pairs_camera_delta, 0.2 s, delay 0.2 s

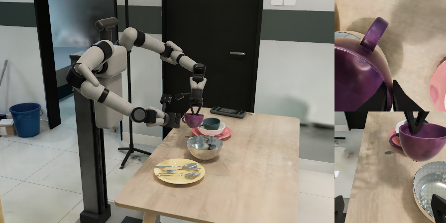R 12 42 1736, 31 9 94, 94 9 -32, 89. L 141 20 1911, -8 100 -1, 13 2 99, 6. Camera 840, 0 -94 -34

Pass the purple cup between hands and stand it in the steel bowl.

R: position x=-49 y=+23 z=-52 rotation rx=-0.6 ry=-0.2 rz=+1.4 grip=+1 | L: position x=+29 y=+33 z=-68 rotation rx=+13.8 ry=-14.0 rz=-6.3 grip=-6
